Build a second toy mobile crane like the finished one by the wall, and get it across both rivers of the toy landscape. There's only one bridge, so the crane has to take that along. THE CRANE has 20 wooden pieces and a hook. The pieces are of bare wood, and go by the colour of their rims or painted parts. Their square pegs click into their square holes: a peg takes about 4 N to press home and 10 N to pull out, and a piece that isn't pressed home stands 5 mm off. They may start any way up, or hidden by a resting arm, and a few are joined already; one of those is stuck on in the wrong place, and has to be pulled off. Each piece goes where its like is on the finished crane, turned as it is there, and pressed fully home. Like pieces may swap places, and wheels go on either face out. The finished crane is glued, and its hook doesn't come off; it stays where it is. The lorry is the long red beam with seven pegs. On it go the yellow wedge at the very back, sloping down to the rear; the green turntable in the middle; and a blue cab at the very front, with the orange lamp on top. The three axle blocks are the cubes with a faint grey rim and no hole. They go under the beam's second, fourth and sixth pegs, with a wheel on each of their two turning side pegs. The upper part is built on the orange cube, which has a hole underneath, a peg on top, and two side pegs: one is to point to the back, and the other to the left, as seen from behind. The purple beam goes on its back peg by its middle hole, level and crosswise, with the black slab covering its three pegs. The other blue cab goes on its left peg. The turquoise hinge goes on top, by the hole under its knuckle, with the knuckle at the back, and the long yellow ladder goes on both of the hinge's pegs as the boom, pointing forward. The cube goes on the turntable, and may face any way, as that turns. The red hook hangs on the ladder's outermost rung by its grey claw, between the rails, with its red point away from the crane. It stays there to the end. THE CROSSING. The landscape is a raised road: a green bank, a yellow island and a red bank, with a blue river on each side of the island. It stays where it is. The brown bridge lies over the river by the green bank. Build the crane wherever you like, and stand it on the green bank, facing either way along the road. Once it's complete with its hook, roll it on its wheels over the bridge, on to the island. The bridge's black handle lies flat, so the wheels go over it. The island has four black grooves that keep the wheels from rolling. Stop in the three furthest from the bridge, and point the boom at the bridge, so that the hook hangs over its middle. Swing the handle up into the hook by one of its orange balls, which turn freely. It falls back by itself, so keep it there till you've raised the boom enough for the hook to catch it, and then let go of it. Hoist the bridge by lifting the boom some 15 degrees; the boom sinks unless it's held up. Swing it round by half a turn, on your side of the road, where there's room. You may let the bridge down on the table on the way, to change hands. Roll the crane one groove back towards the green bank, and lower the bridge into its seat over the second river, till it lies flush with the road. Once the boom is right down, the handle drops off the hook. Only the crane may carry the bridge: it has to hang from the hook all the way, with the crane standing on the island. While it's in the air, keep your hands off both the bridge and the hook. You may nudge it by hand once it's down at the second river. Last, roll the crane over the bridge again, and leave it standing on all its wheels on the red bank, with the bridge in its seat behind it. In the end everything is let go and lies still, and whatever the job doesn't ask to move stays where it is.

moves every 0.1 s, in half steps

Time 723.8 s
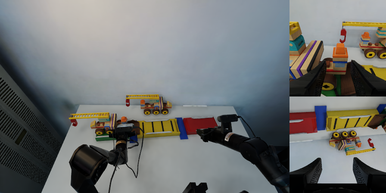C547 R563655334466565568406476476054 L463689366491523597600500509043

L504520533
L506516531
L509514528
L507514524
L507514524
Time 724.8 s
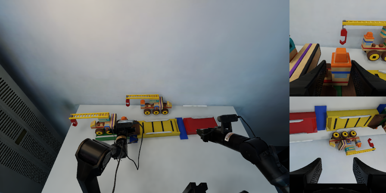C547 R563655334466565568406476476054 L462691374492524597600501508043

L506512511
L507510507497502500493
L508510506497502500493
L506508506
L506508506
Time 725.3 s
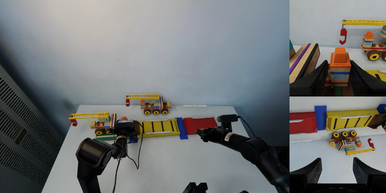C547 R563655334466565568406476476054 L462692374492524597600501508037

L506508506
L506508506
L506508506
L504506504
L503504503
hold
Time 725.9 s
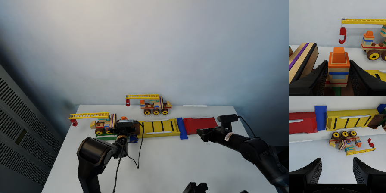C547 R563655334466565568406476476054 L463692375493525597600501507037

L503502500
L504502501
L510502501
L516502501
L525502500
L533502499
L544502498
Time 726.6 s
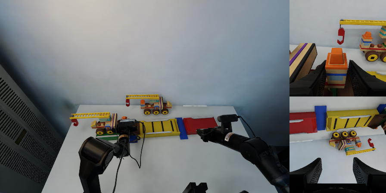C547 R563655334466565568406476476054 L465692376492524597600500509037

L557504497
L568506497
L569506498
L569504501
L571502503
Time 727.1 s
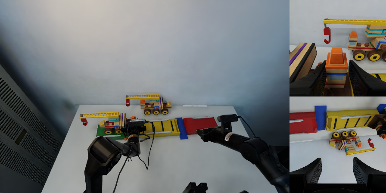C547 R563655334466565568406476476054 L479692376493524597600500507037

L574502503
L578502501
L582502500
L579502500
L575504501497498500500
